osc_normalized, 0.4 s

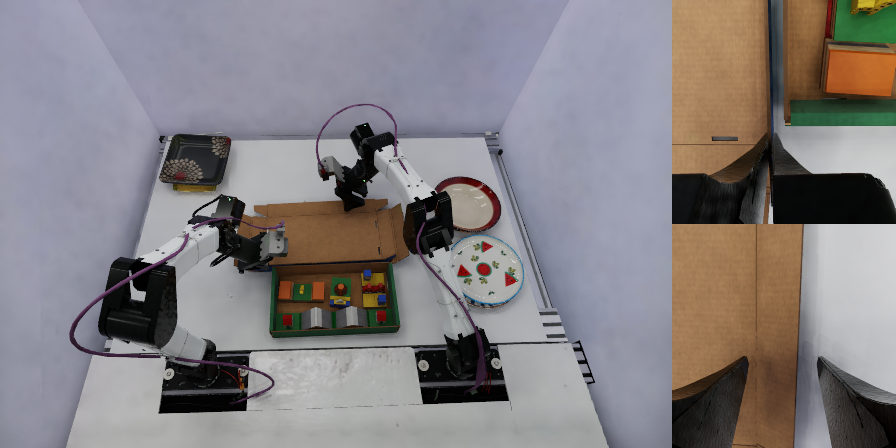R 468 -46 42, -8 60 -80, 100 5 -6, 54. L 260 173 43, 3 -62 -79, -100 -2 -3, 2. Camera -158 4 953, 51 -2 -86, -3 -100 1

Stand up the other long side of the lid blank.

[0.000, 0.000, 0.000, 0.001, 0.000, 0.000, -0.17, 0.002, 0.006, -0.001, 0.000, 0.000, 0.000, 1.00]
